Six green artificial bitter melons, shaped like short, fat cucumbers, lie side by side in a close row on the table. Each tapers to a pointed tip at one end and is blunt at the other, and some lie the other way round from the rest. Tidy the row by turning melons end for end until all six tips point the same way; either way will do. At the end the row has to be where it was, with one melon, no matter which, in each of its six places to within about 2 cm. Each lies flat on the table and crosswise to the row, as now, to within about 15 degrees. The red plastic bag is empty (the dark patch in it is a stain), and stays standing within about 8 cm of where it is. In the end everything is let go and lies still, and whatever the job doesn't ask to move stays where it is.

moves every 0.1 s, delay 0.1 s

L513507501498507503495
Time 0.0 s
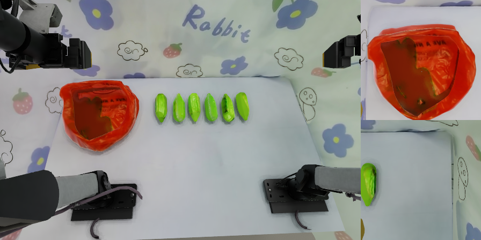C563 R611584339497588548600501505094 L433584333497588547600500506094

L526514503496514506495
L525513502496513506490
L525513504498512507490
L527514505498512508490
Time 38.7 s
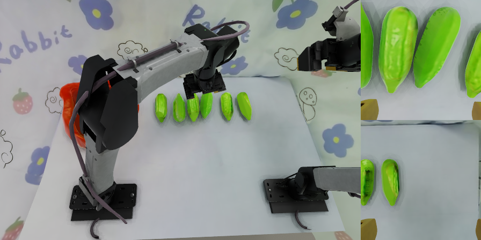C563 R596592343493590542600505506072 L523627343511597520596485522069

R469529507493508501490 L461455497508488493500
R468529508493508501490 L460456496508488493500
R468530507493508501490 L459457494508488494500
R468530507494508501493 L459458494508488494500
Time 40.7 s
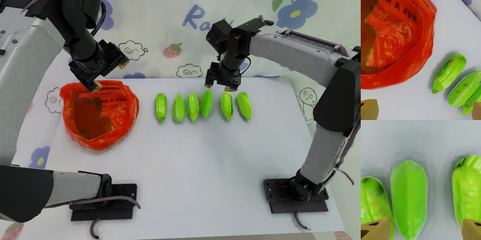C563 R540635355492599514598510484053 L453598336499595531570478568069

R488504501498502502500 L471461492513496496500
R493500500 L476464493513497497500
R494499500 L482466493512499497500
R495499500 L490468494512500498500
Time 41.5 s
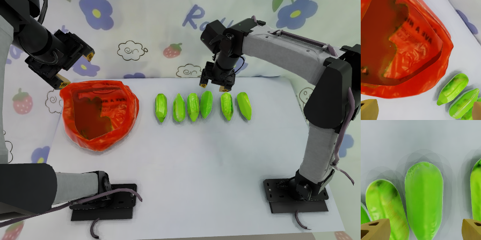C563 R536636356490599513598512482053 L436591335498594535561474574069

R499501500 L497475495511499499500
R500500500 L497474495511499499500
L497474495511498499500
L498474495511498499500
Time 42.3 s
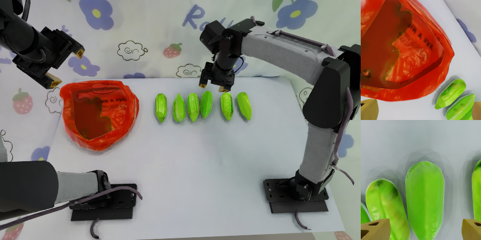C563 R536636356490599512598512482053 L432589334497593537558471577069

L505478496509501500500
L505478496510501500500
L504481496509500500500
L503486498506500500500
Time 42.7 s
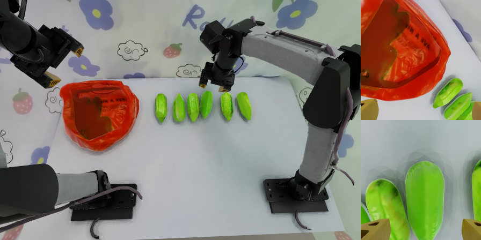C563 R536636356490599512598512482053 L433586333497591541558468575069

L501493501503500500500
L500499502
L500502502
L499501502
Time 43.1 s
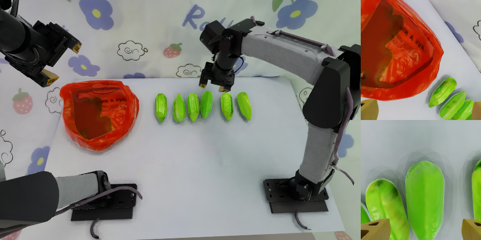C563 R536636356490599512598512482053 L433583333497590545559465573069

L499502501
L499502501
L499502501
L499502501
L499502501
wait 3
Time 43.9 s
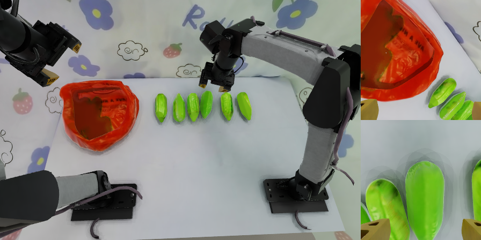C563 R536636356490599512598512482053 L433583333497590544558465573069

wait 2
R497512498498499498500
R495524497496498496500
R496533497494498495500
R498534498494498495500
R499521501497499497500
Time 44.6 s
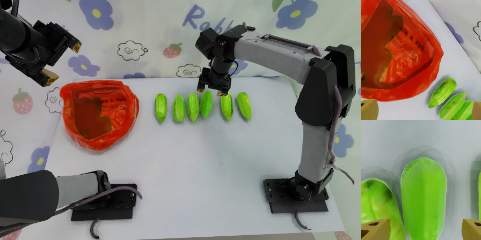C563 R535643354494600507598507483053 L433583333497590544558465573069

R499515502498499498500
R499514503499499499500
R500516503498499498500
R500513503
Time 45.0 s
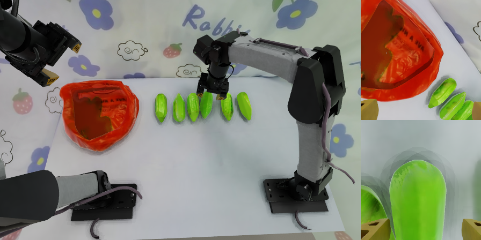C563 R535648354497600503598504483053 L433583333497590544558465573069

R500511503
R500509504499499499500
R501510504
R502512504499499499500
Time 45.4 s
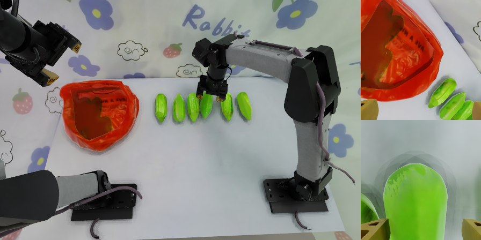C563 R535651354498600502598502483053 L433583333497590544558465573069

R502512503
R503511503498500498500
R504511502
R503510503
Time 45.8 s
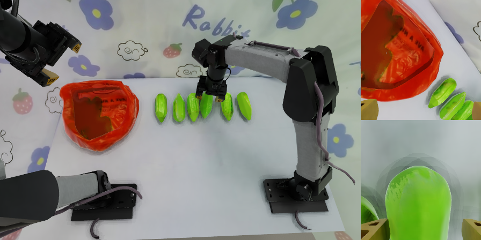C563 R535652354497600501598503483053 L433583333497590544558465573069

R504509502
R504509502
R504509502
R504509502
R504509502
R504508502
R504507501
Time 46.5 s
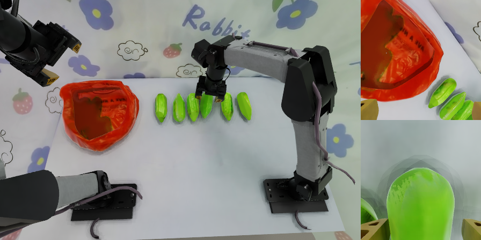C563 R534653354497600501598503483053 L433583333497590544558465573069

R504506500
R502500501
R501493502
R501493502
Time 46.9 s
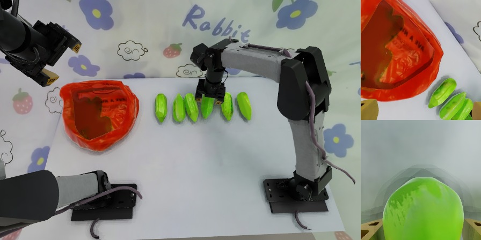C563 R535656354500600499599500483053 L433583333497590544558465573069

R500493502
R500493501
R500493501
R500493501
R500494501
R499494501
R499496501
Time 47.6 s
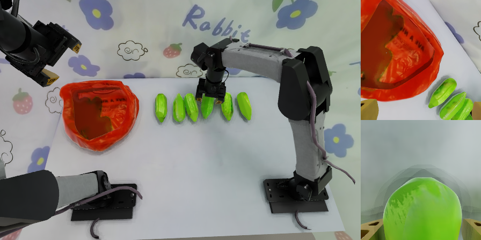C563 R536655354500600499599500483053 L433584333497590544558465573069

R499498500
hold
hold
R500499500500500500495
R500499500500500500495
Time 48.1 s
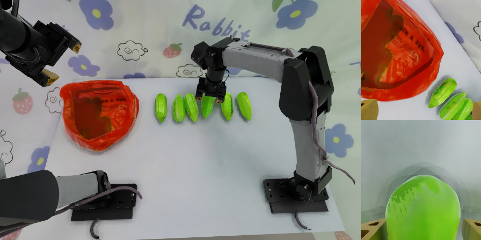C563 R535655354499600500599501483052 L433584333497590544558465573069

R500500500500500500490
R500500500500500500490
R500500500500500500490
R500500500500500500495
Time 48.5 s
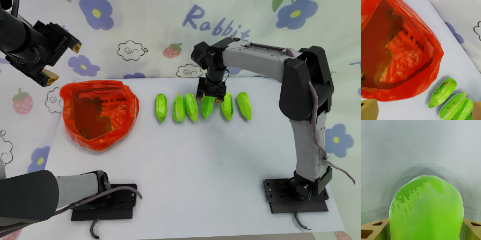C563 R535655354499600500599501483048 L433584333497590544558465573069

R500500500500500500495
R500496500500498500495
R500492499500497500505
R499491498501491501500
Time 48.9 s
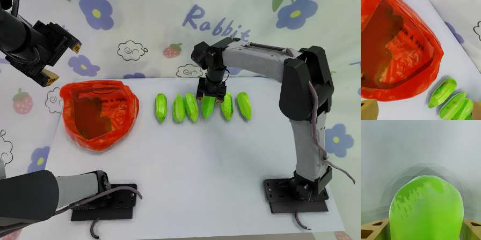C563 R536655354500600499599500484048 L433584333497590544558465573069

R497491499502486502500
R497497497502483502500
R498504495501483501500
R498508496500486500500
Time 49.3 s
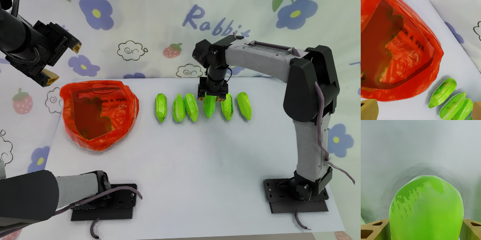C563 R536652353498600501600502495048 L433584333497590544558465573069

R498508497500490500500
R497507499500494500500
R498506498500496500500
R497505498
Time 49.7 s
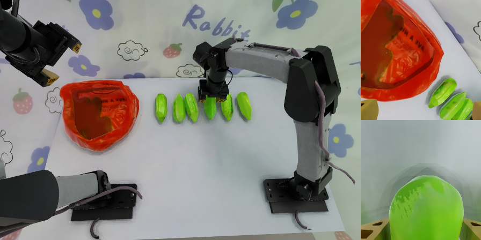C563 R536654353498600500600502503048 L433584333497590544558465573069

R498504498
R497503499
R497503499
R497503499
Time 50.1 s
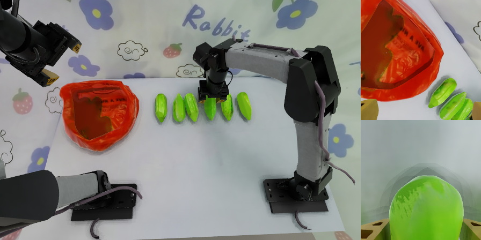C563 R536654353498600500600502504048 L433584333497590544558465573069

R498503498
R498502498
R498502498
R498501499
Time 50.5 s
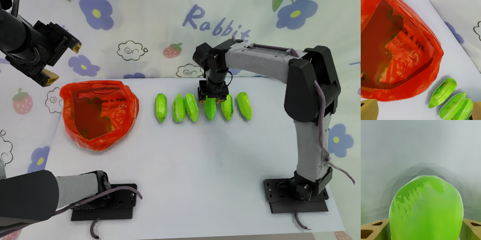C563 R536654353498600501600502505048 L433584333497590544558465573069

hold
hold
hold
R500501500500501500514
R500501500500501500505
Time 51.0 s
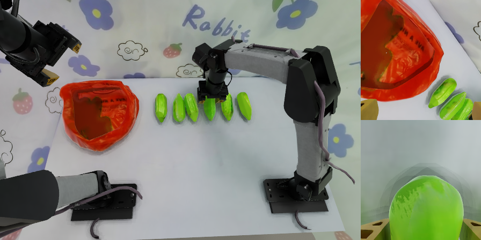C563 R536654353498600501600502505050 L433584333497590544558465573069

hold
hold
R499494500501500501500
R499488501502500501500
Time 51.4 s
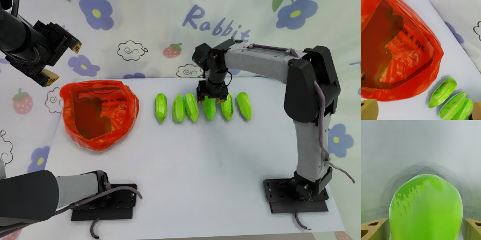C563 R536654353498600501600502505053 L433584333497590544558465573069

R499476502504500503500
R498464503506501505500
R497453504509501507500
R497450504510501508500
R499459503508500506500
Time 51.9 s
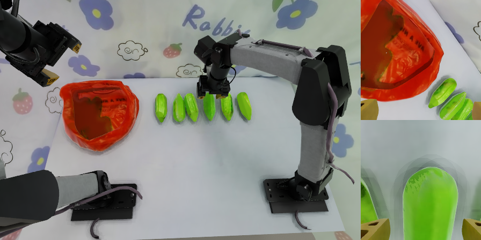C563 R535645354493599507600507506053 L433584333497590544558465573069

R500470501505500504500
R494481494502500502500
R487485489
R475487487502493501500
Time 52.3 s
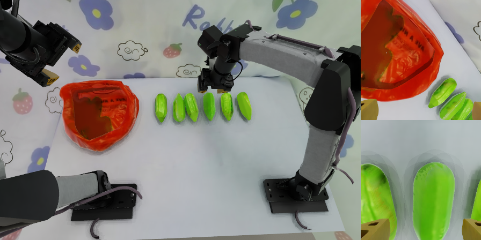C563 R534638353489599512599510507053 L433584333497590544558465573069

R467488489503485501500
R461491491503481501500
R459499491502479499500
R466507492501482497500
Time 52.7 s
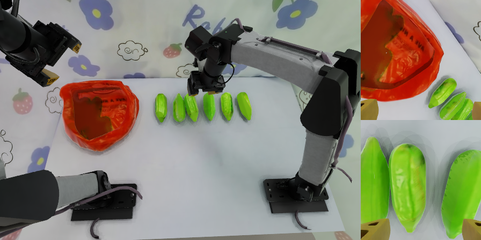C563 R523634348486598513597511521053 L433584333497590544558465573069

R470510492500483497500
R473507494500485498500
R475505495501486498500
R477505495501488498500
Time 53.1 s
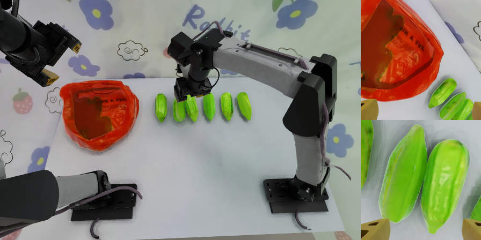C563 R512635345486598511592509538053 L433584333497590544558465573069

R484506497500491498500
R487506499500491499500
R489506501500491499500
R489505500500491499500
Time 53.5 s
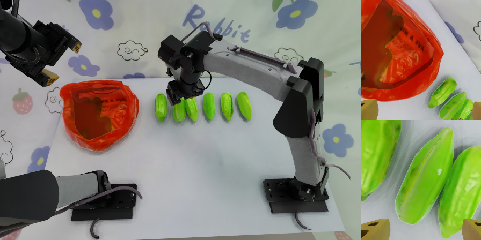C563 R507636343485598510588508547053 L433584333497590544558465573069

R489506498500491498500
R489506497499491498500
R490506498499491499500
R490506499500492499500
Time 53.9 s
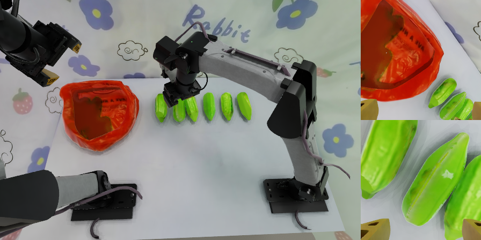C563 R504636342485598509584507554053 L433584333497590544558465573069

R493506500502472497500
R495505500505452495500
R497505501507435493500
R498506500508426492500
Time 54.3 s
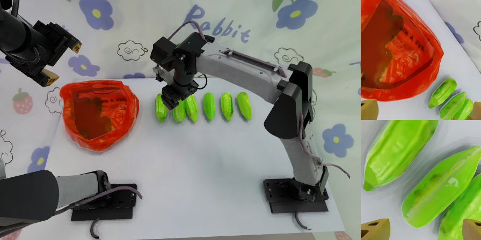C563 R502636342485598508565504576053 L433584333497590544558465573069

R498505501508422492500
R498505501509420491500
R498505501509419492500
R498506500509419491500
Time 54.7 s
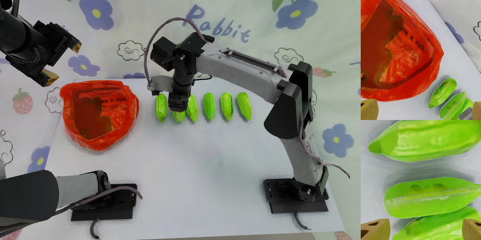C563 R501636342486599506497493600053 L433584333497590544558465573069

R498506500509419491500
R498506500509419491500
R498506500508419491500
R498506500508419491500
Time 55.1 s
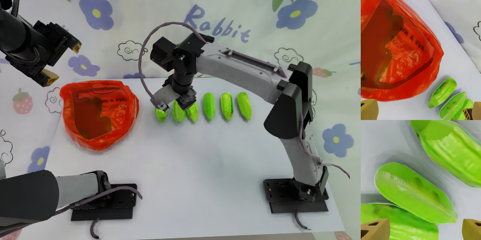C563 R500636341489599506428488568053 L433584333497590544558465573069

R498506500506441494500
R498506500503463496500
R499506499500481497500
R499506499499490498500
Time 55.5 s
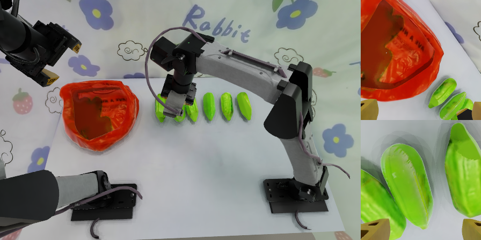C563 R500636341491599506402490519053 L433584333497590544558465573069

R498506500499495499500
R498506500499497499500
R498506500
R499504500
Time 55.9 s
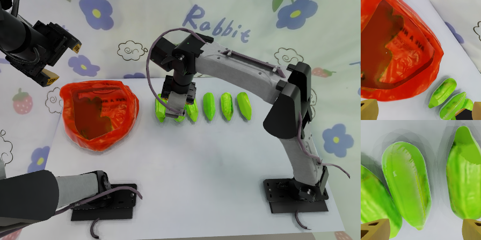C563 R500637341491599506401491513053 L433584333497590544558465573069

hold
hold
hold
hold
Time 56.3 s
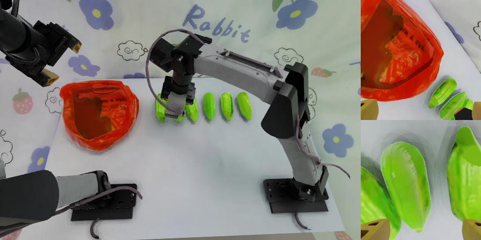C563 R500637341492599506401491512053 L433584333497590544558465574069

hold
R502510501498502499500
R503520503497502497500
R504529503496502496500
R504531503496502495500
R503521502497502497500
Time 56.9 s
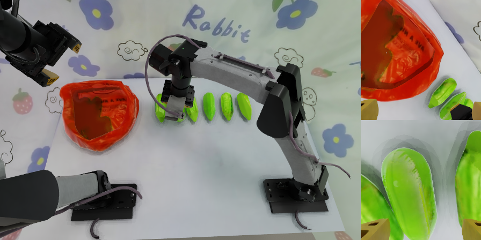C563 R500643340496600503401495513053 L433584333497590544558465574069

R501516503498502498500
R500513504
R500513504
R501511504499502500500
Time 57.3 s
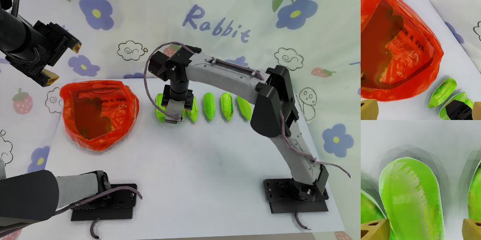C563 R500649340499600501401498513053 L433584333497590544558465574069

R503512502498502498500
R504514501498502498500
R502513502
R501511502
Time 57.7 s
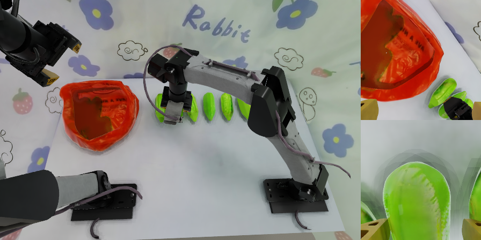C563 R500652341499600500401499513053 L433584333497590544558465574069

R502511502499502499500
R504511500498502498500
R505510499498502498500
R503507500
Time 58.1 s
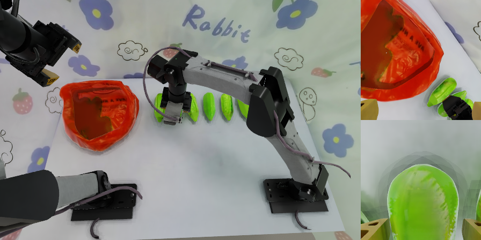C563 R499653341499600500401499513053 L433584333497590544558465574069

R503504501
R503504501
R503504501
R503504501
R503504501
R503504500
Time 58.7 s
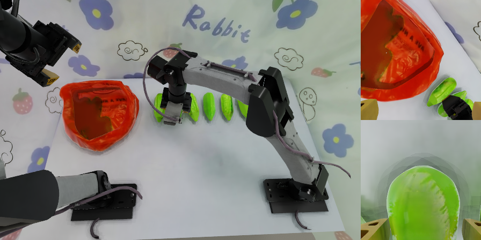C563 R499654341500600500401500513053 L433584333497590544558465574069

R503504499
R503504499
R503504498
R501503499
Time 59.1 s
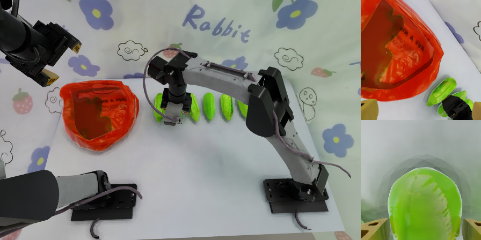C563 R500654341500600500401500514053 L433584333497590544558465574069

hold
hold
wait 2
R499499500500500501495
R499499500500500500495
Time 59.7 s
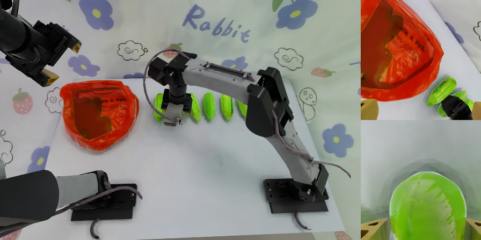C563 R500655340501600499401501514052 L433584333497590544558465574069

R500499500499500500490
R500499500500500500490
R499499501500500500490
R500499501500500500495
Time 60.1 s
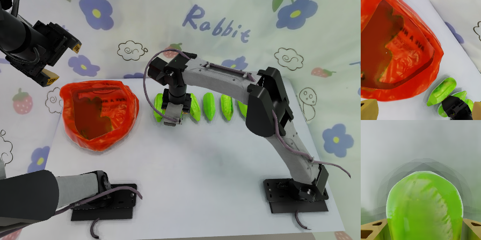C563 R500655341500600499401500514048 L433584333497590544558465574069

R499499501500500500495
R499493501501500501495
R498487501501500502505
R498476502503500504500
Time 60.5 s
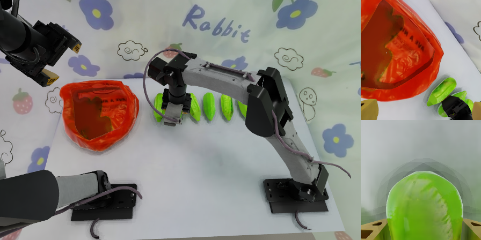C563 R500655341501600499401501514048 L433584333497590544558465574069

R497465503504500506500
R495454504506500509500
R494443505508500511500
R496444511507503510500
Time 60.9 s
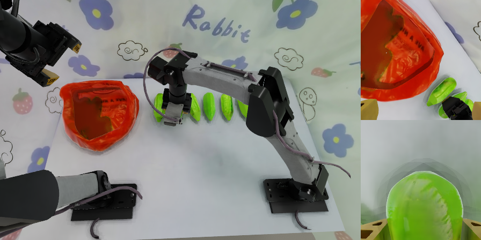C563 R500653340499600499401499514048 L433584333497590544558465574069

R499454514506506508500
R501466516504508506500
R501472515503508505500
R499475513503507504500
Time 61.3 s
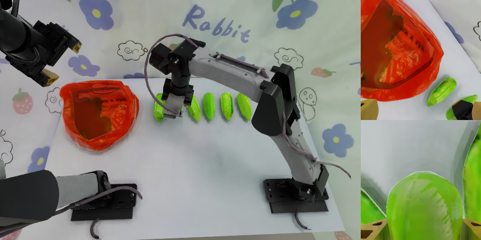C563 R500643344495600503402494519048 L433584333497590544558465574069

R499482511502506503500
R500489510501505502500
R501493510500505501500
R501493509501505501500
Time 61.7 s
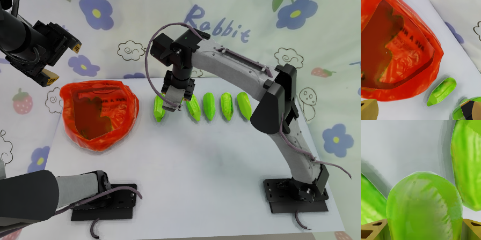C563 R500639347493600504403492524048 L433584333497590544558465574069

R500493506499527504500
R499493503496548506500
R500493502494566507500
R500493502493575508500
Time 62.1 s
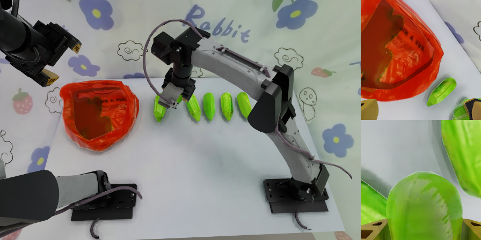C563 R500639348492600503414492550048 L433584333497590544558465574069

R500493502493580508500
R500493502492582508500
R500493502492583508500
R499493503492584508500
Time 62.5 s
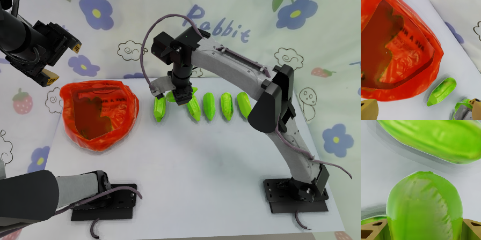C563 R501639349489599503472494596048 L433584333497590544558465574069

R499493503492584508500
R499493503492584509500
R499493503493584509500
R500493502492584508500
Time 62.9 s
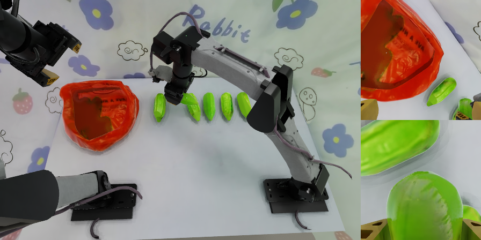C563 R502639350488599505550502587048 L433584333497590544558465574069

R501494502492585508500
R500493502492585508500
R501493502495561506500
R501493502498538504500
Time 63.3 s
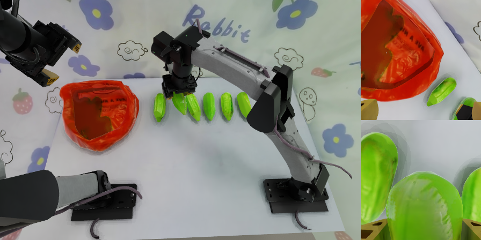C563 R502639349488599508597510524048 L433584333497590544558465574069

R501493502500519502500
R501494502501509501500
R501493503501505501500
R501493503502503501500
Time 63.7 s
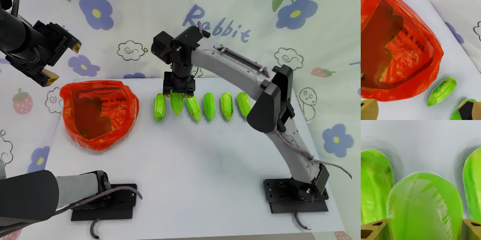C563 R503639349488599508599512501048 L433584333497590544558465574069

R501493503
R501494502
R501494502
R502494502
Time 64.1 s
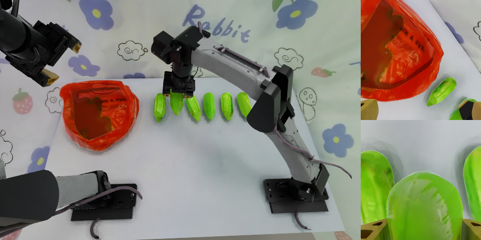C563 R502639349488599508599513499048 L433584333497590544558465574069

R502494501
R502494501
R501493501
R500493501
